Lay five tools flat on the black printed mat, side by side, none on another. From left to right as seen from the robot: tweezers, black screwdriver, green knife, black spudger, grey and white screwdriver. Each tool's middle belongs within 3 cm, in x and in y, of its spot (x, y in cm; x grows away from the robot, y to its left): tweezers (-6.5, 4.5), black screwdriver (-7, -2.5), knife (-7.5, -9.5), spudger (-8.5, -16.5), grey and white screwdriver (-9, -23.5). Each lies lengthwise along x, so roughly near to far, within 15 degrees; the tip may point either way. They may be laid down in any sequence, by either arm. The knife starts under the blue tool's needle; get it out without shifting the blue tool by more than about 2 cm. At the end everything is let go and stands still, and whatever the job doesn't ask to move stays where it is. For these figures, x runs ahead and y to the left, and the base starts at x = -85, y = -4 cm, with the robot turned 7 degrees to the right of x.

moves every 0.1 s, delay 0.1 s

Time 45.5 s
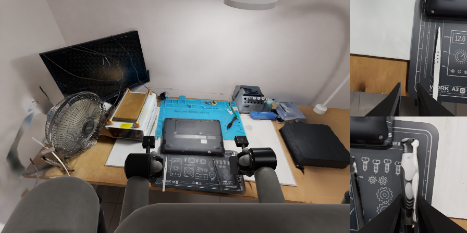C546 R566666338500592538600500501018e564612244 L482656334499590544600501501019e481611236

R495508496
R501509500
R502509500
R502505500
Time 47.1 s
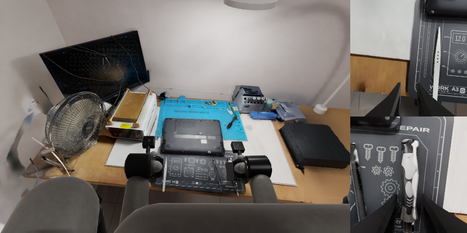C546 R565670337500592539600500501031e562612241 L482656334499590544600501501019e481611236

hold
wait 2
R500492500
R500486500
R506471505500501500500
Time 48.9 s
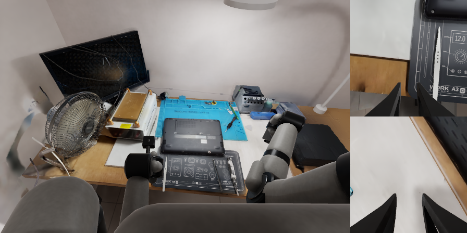C546 R615659370527590534580498440031e557595288 L482656334499590544600501501019e481611236

R491497510
R491498505
R494499503
R499498502
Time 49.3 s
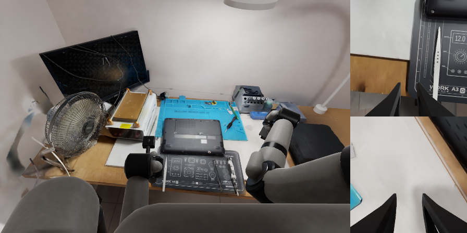C546 R613660371527590533579499439031e557592292 L482656334499590544600501501019e481611236

R499497503
R499497503
R499497503
R499497502
R500497502
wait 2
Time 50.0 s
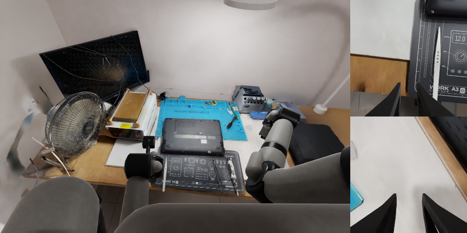C546 R613659372527590534579500439031e557592292 L482656334499590544600501501019e481611237

B504504501
B508507501
B512509501
B514511501
B515511501
B515512500
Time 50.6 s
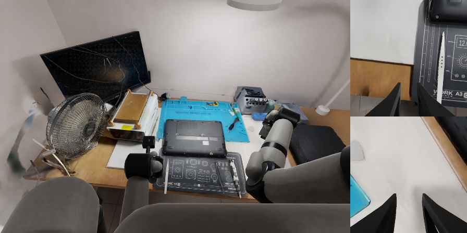C546 R613659372527590534579500439031e557592292 L482656334499590544600501501019e481611236

B514512501
B514512501
B514512501
B515512501
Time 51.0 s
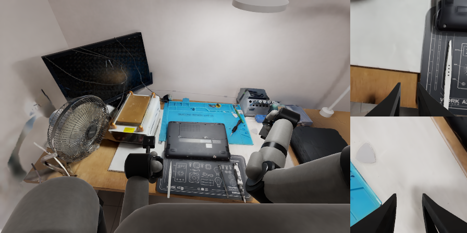C546 R613659372527590534579500439031e557592292 L482656334499590544600501501019e481611236

B515512501
B515512501
B515512500
B515512500
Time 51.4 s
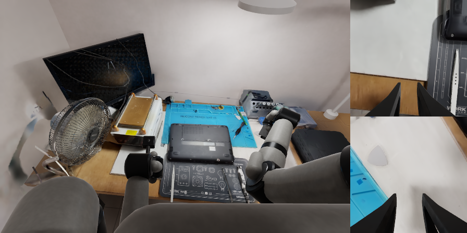C546 R613659372527590534579500439031e557592292 L482656334499590544600501501019e482611236

B515511501
B515511501
B514511501
B514512501
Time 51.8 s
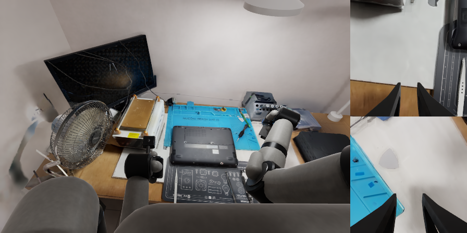C546 R613659372527590534579500439031e557592292 L482656334499590544600501501019e481611236

B514512501
B515512501
B515512501
B515512501
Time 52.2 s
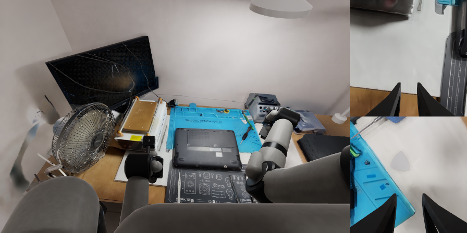C546 R613659372527590534579500439031e557592292 L482656334499590544600501501019e481611236

B515512501
B515512501
B515512500
B515511501
